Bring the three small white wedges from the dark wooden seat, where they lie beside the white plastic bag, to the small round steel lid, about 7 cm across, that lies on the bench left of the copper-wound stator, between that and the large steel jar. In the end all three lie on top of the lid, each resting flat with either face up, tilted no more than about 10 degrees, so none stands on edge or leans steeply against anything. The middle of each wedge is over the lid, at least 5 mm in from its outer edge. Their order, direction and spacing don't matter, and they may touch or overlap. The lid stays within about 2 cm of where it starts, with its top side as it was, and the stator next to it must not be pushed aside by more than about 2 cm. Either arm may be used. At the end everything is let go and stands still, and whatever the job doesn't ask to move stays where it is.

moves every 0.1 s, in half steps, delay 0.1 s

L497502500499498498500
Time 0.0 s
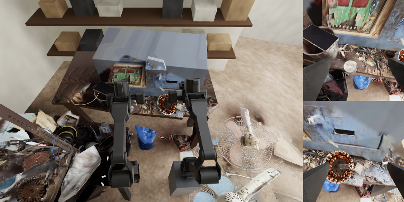C556 R541679382496564577600500505086 L464679380495565576600501505087

L486506495498492494500
L471514492497482490500
L455522487496474485500
L443528481494466479500
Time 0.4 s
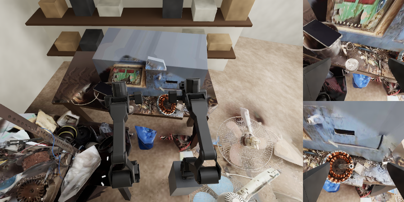C556 R541679382496564577600500505086 L459682379491567573599495516087

L431532472494458475500
L425538464494450472500
L418546454493442468500
L413548445495436464500
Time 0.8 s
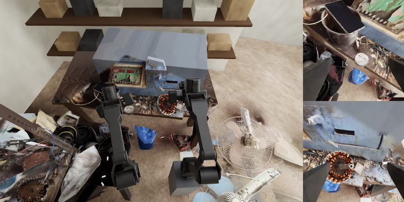C556 R541679382496564577600500505086 L444690372481574565585479549087

L412552433498428461500
L415554424500422460500
L419558413501418459500
L425556404504416459500
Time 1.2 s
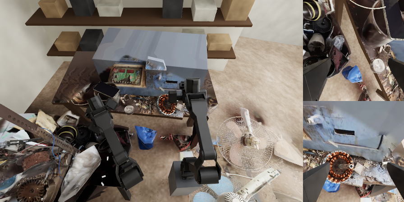C556 R541679382496564577600500505086 L426701356471581550540462584087

L436558398504412459500
L446556393507408460500
L458556389510404460500
L468554388511404462500
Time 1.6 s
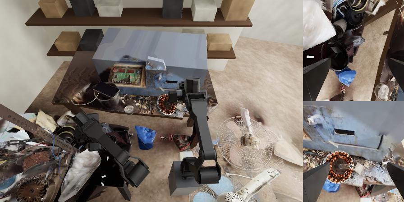C556 R541679382496564577600500505086 L414712334467588533471457585087

L481554389512404463500
L494552392513404465500
L506548398513406468500
L515544406513408470500
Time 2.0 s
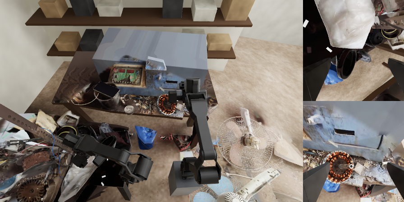C556 R541679382496564577600500505086 L412722315471593521420465549087

L522542416515412474500
L527540422514414475500
L529536433513420478500
L531530444513426480500
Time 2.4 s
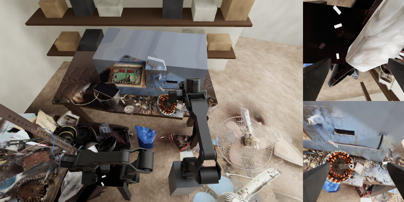C556 R541679382496564577600500505086 L417731296480597513403482483087

L532526453510434483500
L531522462508442484500
L526518471508450487500
L520514477508460491500
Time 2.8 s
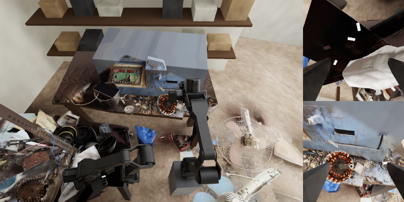C556 R541679382496564577600500505086 L424735288486598512418495444087

L516510485505472494500
L510506493502484496500
hold
hold
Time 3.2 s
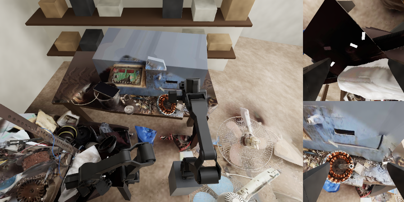C556 R541679382496564577600500505086 L426737286487598513426499433087

hold
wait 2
L496506498
L491524494
L486548491
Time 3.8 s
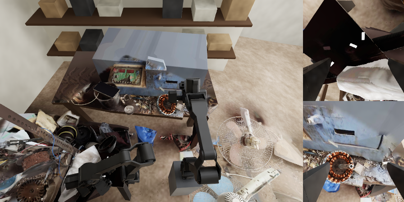C556 R541679382496564577600500505086 L425738286487598512426499433087

L482566489500498500500
L486576488
L492576489500498500500
L500570493
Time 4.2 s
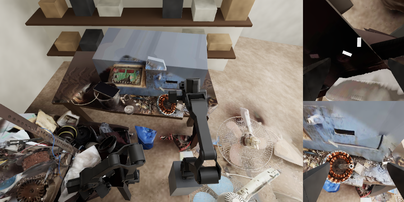C556 R541679382496564577600500505086 L422753284487598512427499432087

L504556495
L505534496500498500500
L502514499
hold
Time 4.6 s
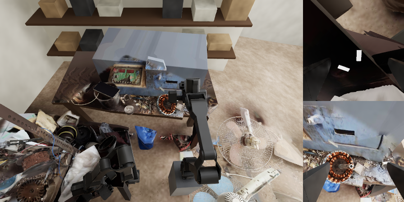C556 R541679382496564577600500505086 L423760283487598512427499431087

hold
hold
hold
L501502502502500499460
L500502503500500500460
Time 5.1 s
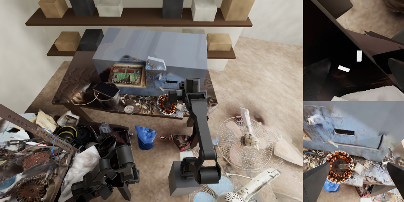C556 R541679382496564577600500505086 L423761283487598512427499431072

L498504501500500500460
L497504500500500500468
L498504501500500500489
L498504501
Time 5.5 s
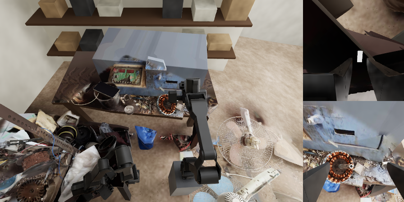C556 R541679382496564577600500505086 L423761283487598512428499431013

hold
L500504500
L498504501
L497504502
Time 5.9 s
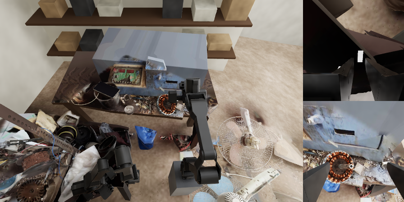C556 R541679382496564577600500505086 L422762283487598512427499431017

L498506501
L498508501
L500508500
L500506500
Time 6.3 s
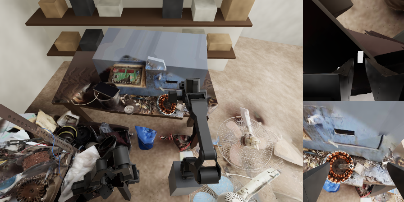C556 R541679382496564577600500505086 L422763284487598512427499431017

L500506500
L500506500
hold
L500502500
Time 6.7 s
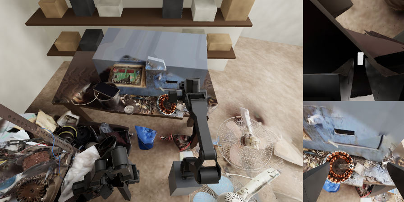C556 R541679382496564577600500505086 L422764284487598512427499431017

L500504500
L501506502
L501504502
hold
L501504502
L501504502
L501504502
L503504500
L503504500
L500504500
L501504502
L501504502
L503504500
L503504500
L503504500
L503502500
L500498500
L502500499500500500495
L500500500500500500495
L500500500500500500494
L499500498500500500495
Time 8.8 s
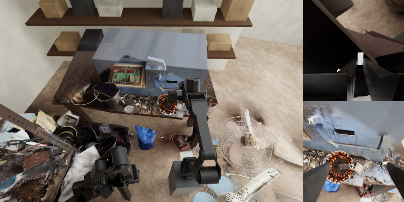C556 R541679382496564577600500505086 L422764284487598512428499431010

L500502500500500500495
L497500500500500500495
hold
hold
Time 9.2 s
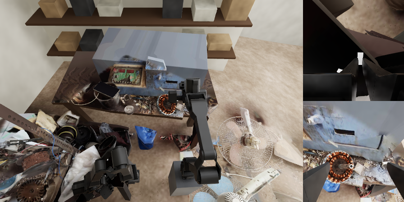C556 R541679382496564577600500505086 L422764284487598513428500431005

L499496498500500500506
L502492499
L500488497
L500484497
L502476499
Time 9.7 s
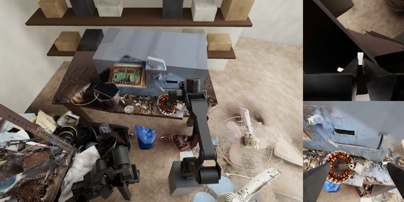C556 R541679382496564577600500505086 L422762283487598513428500431005

L504472502
L504472502
L506472501
L506470501
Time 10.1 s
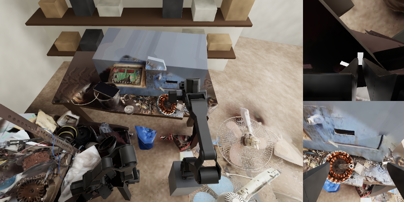C556 R541679382496564577600500505086 L423757284487598513428500431005

L506470501
L506470501
L507470502
L504470502
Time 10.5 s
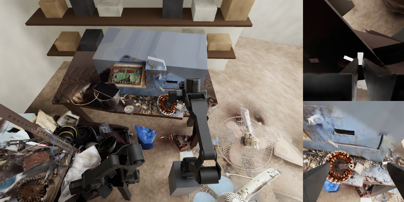C556 R541679382496564577600500505086 L424751284487598513428500431005

L504470502
L504470502
L506472501
L506472501
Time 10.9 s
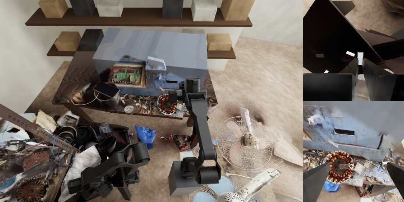C556 R541679382496564577600500505086 L425745284487598513428500431005

L507470502
L506470501
L505470504
L504482502
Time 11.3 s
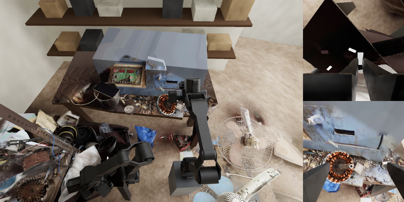C556 R541679382496564577600500505086 L427740284487598512428500431005

L500494500
hold
hold
hold
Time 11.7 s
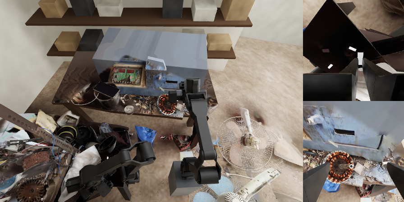C556 R541679382496564577600500505086 L427739284487598512428499431005

hold
L500500503498502501500
L490496507500504503500
L480494517500506503500
L468490527500508503500
L460488540500512503500
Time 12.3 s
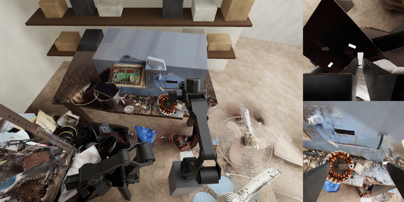C556 R541679382496564577600500505086 L424738287486598513425498434005

L453486551501516504500
L451484565500518507500
L450484580500518507500
L453484598502520506500
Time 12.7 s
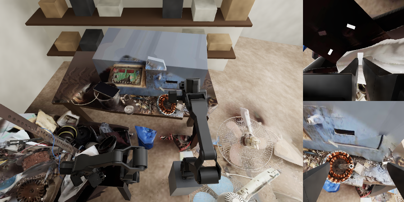C556 R541679382496564577600500505086 L414735300485598515418495444005

L460484616505522506500
L472486632506524505500
L486488644508524507500
L503488653508524507500
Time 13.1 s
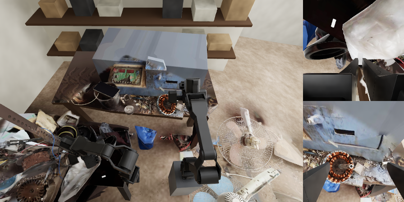C556 R541679382496564577600500505086 L408733325484597521410494458005

L520490660509524506500
L539490661510524503500
L559492658511524502500
L577494652512522499500
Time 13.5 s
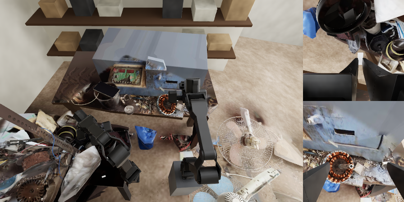C556 R541679382496564577600500505086 L416731358486595529404494474005

L592498641512522499500
L598498627510520497500
L604498612510520497500
L603500593508516497500
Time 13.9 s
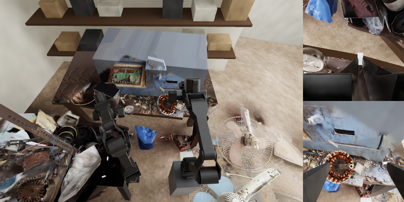C556 R541679382496564577600500505086 L436731383493592537401497488005

L594500575508514497500
L581500557505512496500
L559500538505508496500
L537500522
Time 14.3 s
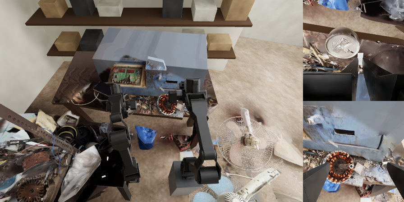C556 R541679382496564577600500505086 L451732394497591541400499496005

L513500510
L502498503
hold
hold
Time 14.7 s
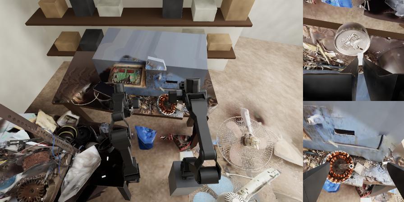C556 R541679382496564577600500505086 L454732396498591542400500496005

hold
L500506500
L498514501503500500500
L498518501
L500518500504500502500
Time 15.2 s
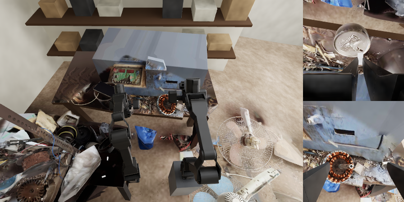C556 R541679382496564577600500505086 L454734396498590543400500496005

L499520498
L500518500504500499500
L501510502
L500510500
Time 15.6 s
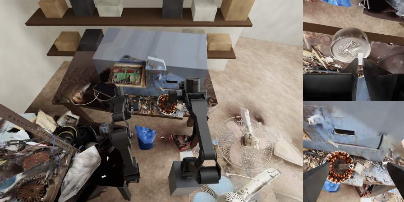C556 R541679382496564577600500505086 L453737396498590544400499496005

L500508503
L500510500
L502506499
L501502502500500500514
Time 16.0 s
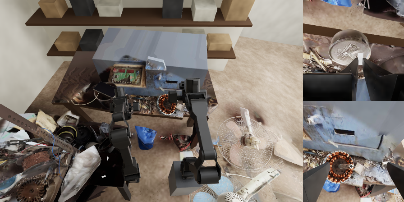C556 R541679382496564577600500505086 L453739396498589545400500496005

L501502502500500500514
L501500502500500500509
hold
hold
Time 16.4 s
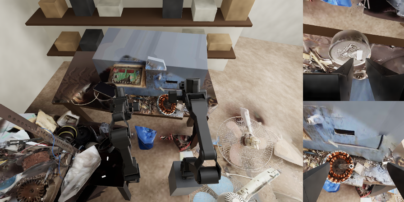C556 R541679382496564577600500505086 L453739396498589545400500496017

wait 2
L500494500
L502490499
L500482500
L500480500
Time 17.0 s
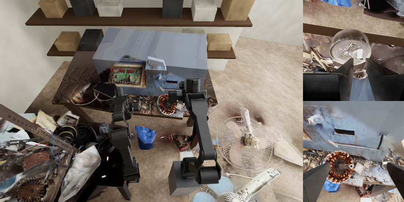C556 R541679382496564577600500505086 L453737396498590544400500496017

L500476500
L500474500
L500482500
L500494500
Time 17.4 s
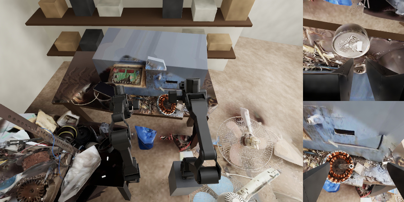C556 R541679382496564577600500505086 L453733396498590544400500496017

hold
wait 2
L499500498501502502500
L496502495500506503500
L492502493499508506500
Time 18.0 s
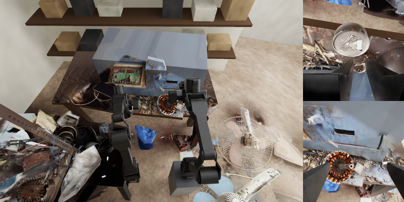C556 R541679382496564577600500505086 L453733396498589545400499497017

L490504490496510508500
L490504490496512508500
L488504487496514511500
L486506485496516511500
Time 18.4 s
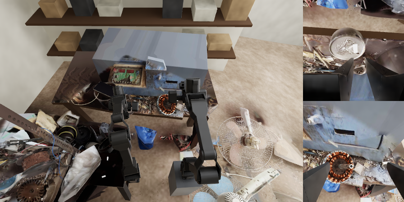C556 R541679382496564577600500505086 L452734394497590543400494504018

L485508484494520512500
L484506482492522513500
L482508479492524513500
L482506479494524515500
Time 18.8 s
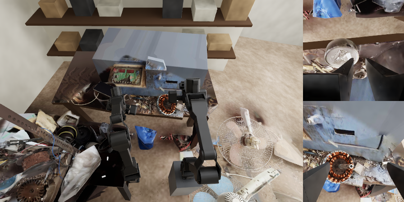C556 R541679382496564577600500505086 L448735391495591540403487519018

L482508476492526516500
L481510474489528516500
L478510471489530516500
L480510470489532516500
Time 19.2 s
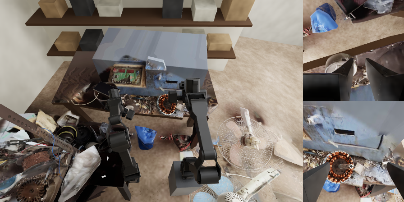C556 R541679382496564577600500505086 L444736386493593536410479537018

L479510468488534517500
L479510468488536517500
L479510466486538515500
L478510464486538515500
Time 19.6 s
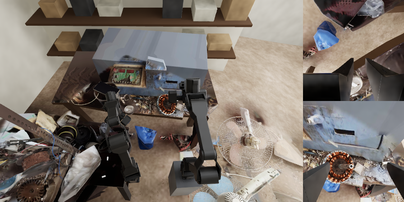C556 R541679382496564577600500505086 L440738380491595531424473560018

L479510463484540515500
L481510462484540515500
L483510460485542514500
L481510459484542512500
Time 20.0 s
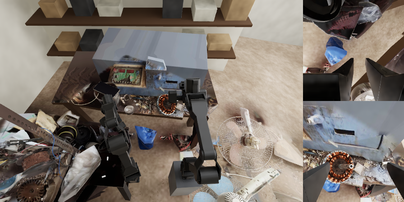C556 R541679382496564577600500505086 L436740372489597523450474583018

L481510459483544510500
L481510459483546510500
L484510459483546510500
L486510458482546509500
